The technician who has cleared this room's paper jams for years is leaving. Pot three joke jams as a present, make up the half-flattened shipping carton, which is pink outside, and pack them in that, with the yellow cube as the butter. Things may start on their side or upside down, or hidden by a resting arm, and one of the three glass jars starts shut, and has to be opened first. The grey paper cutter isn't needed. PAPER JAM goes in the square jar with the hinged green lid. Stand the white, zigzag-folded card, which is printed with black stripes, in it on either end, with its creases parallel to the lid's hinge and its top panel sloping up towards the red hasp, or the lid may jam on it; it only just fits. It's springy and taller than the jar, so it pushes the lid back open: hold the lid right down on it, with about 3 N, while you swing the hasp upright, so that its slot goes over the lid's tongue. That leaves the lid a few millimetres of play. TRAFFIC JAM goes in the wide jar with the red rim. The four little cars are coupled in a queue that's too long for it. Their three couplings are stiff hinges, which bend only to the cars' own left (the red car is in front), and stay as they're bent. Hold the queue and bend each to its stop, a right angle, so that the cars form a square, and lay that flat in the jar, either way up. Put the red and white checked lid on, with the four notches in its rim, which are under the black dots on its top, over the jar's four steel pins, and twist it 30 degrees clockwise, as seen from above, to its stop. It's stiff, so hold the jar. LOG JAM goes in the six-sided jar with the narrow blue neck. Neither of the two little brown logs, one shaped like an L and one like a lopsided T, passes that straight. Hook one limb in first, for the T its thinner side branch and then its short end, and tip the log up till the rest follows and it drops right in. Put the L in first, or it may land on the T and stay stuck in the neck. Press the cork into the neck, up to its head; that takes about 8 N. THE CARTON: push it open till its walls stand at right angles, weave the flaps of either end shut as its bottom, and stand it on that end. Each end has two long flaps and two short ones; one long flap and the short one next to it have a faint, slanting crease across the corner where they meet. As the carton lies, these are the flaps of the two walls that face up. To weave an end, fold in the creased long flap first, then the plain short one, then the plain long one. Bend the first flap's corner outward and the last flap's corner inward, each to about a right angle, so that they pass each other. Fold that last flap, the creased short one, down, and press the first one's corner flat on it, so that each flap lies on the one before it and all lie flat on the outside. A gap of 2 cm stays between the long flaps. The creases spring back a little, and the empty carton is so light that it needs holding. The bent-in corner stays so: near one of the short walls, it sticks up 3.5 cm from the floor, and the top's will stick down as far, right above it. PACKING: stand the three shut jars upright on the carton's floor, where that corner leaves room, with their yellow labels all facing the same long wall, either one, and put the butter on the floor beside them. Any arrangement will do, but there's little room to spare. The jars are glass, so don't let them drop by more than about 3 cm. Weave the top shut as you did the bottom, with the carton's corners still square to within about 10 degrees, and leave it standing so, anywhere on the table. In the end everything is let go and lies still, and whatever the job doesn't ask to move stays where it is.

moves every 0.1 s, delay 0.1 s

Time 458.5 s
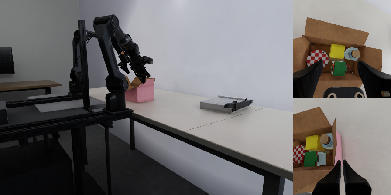C510 R496529566524582552563528427000 L476515604547586522574476437073

R497494507 L501491513500496498500
R497494507 L501495506
R497494507 L501497503
R497494507500500500504 L500497502
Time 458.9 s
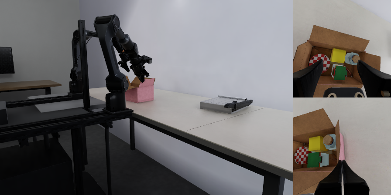C510 R495528567524582552562528427000 L476514607548585523575474439073

R497494507 L500497502
R497495507 L500497502
R497496507 L500497502
R497496507 L500497502
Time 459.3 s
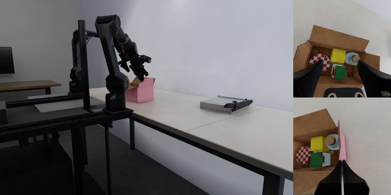C510 R494527569524582552563528427000 L476514607548585523575474439073

R497496507 L501497502
R497496507 L501498502
R498496508
R498497509
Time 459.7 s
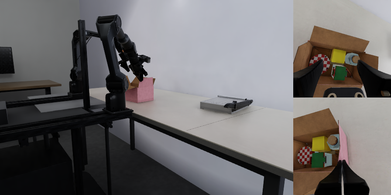C510 R493527571524582552563528427000 L476513607547585523575474439073

R498498511
R499499512
R500500512
R501501512
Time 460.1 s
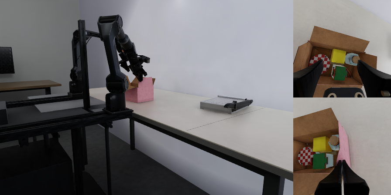C510 R492528573524583550562527426000 L477513607548585523575474439073

R501501512
R502500512
R503500512
R503500511503500500500
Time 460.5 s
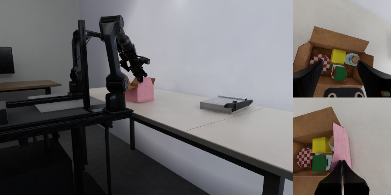C510 R493530575524583550562526426000 L477513608548585523575474439073

R502499508
R502497506
R502497505
R502497504
